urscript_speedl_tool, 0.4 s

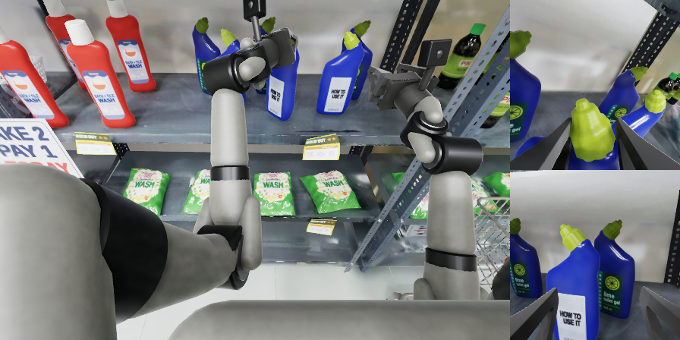R 291 241 546, -18 -14 97, 98 -1 19, 67. L 76 209 617, 54 5 84, 78 -41 -48, 36. Base. Camera 419, 0 71 70, 100 0 0

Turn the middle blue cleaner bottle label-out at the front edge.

speedl(in_tool([0.000, 0.000, 0.000, 0.00, 0.00, 0.00]), a=5) # right
rq_move(65) # right
speedl(in_tool([-0.021, 0.056, -0.028, -0.53, -0.22, 0.05]), a=5) # left
rq_move(255) # left
set_base([0.000, 0.000, 0.000])
